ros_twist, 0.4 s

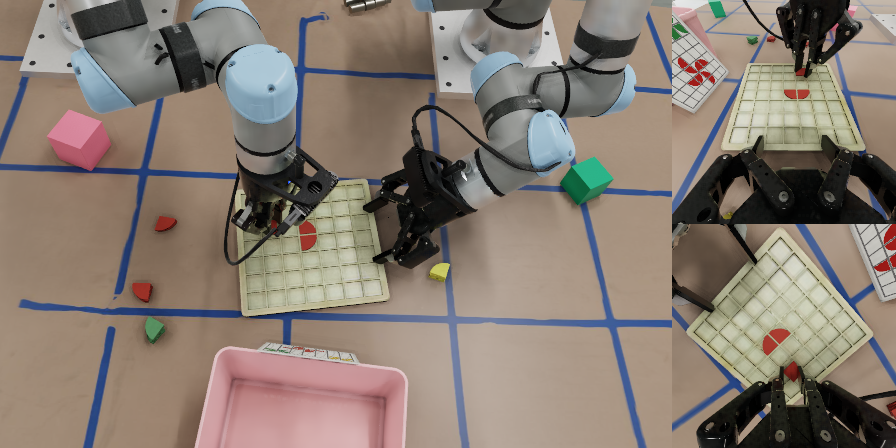R 413 -39 25, 0 0 -100, 81 -58 0, 25. L 422 117 10, 9 -70 -71, -99 -14 0, 89. Camera 866 10 817, -50 6 -87, 0 100 7

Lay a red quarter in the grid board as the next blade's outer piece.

right_twist: {linear: {x: 0.000, y: 0.000, z: -0.002}, angular: {x: 0.00, y: 0.00, z: 0.01}}
right_gripper: {position: 0.000}
left_twist: {linear: {x: 0.000, y: 0.000, z: 0.000}, angular: {x: 0.00, y: 0.00, z: 0.00}}
left_gripper: {position: 0.089}
